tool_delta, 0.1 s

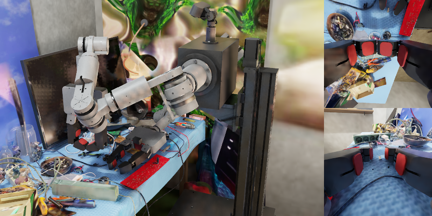R -208 844 1532, -57 24 -79, -81 1 59, 53. L -301 717 1419, 0 100 0, 93 0 -38, 0. Camera 866, 0 34 94, 100 0 0

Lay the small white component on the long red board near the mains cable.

R498501498500500500499 L500500500
